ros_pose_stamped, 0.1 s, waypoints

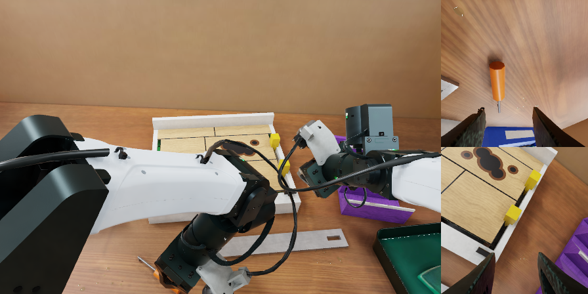R 411 -181 125, 65 24 -72, 57 -78 25, 45. L 201 82 73, -5 44 -90, -87 43 26, 45. Camera -19 8 590, 72 0 -69, 3 -100 3
right_pose: {position: {x: 0.4114, y: -0.1808, z: 0.1252}, orientation: {x: 0.867, y: 0.329, z: 0.374, w: 0.002}}
right_gripper: {position: 0.0445}
left_pose: {position: {x: 0.2011, y: 0.0822, z: 0.0734}, orientation: {x: -0.492, y: 0.840, z: 0.208, w: 0.091}}
left_gripper: {position: 0.0447}

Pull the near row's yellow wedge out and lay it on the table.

right_pose: {position: {x: 0.4357, y: -0.1599, z: 0.1152}, orientation: {x: 0.887, y: 0.162, z: 0.432, w: -0.027}}
right_gripper: {position: 0.0438}
left_pose: {position: {x: 0.2040, y: 0.0799, z: 0.0698}, orientation: {x: -0.488, y: 0.840, z: 0.217, w: 0.092}}
left_gripper: {position: 0.0436}
